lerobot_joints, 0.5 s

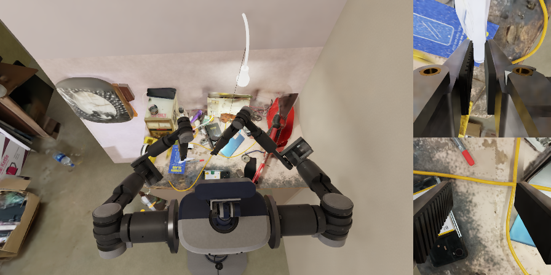R joints -40 90 48 -88 44 105 -9, 456 0 150, 9 31 -95, 90 -43 -5, 51. L joints -133 -96 147 -104 -44 135 -2, 405 180 169, -6 13 -99, -98 -21 3, 8. Camera -133 41 1371, 48 0 -88, -4 -100 -2
{"right_j1.pos": -40.3, "right_j2.pos": 90.5, "right_j3.pos": 48.1, "right_j4.pos": -87.7, "right_j5.pos": 44.1, "right_j6.pos": 105.1, "right_j7.pos": -8.5, "right_grip.pos": 68, "left_j1.pos": -132.5, "left_j2.pos": -95.9, "left_j3.pos": 147.1, "left_j4.pos": -104.2, "left_j5.pos": -44.1, "left_j6.pos": 134.8, "left_j7.pos": -2.0, "left_grip.pos": 11}

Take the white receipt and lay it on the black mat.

{"right_j1.pos": -46.8, "right_j2.pos": 84.6, "right_j3.pos": 57.9, "right_j4.pos": -70.8, "right_j5.pos": 72.2, "right_j6.pos": 87.8, "right_j7.pos": -67.8, "right_grip.pos": 83, "left_j1.pos": -132.7, "left_j2.pos": -91.2, "left_j3.pos": 140.3, "left_j4.pos": -107.3, "left_j5.pos": -42.5, "left_j6.pos": 125.4, "left_j7.pos": 4.6, "left_grip.pos": 3}
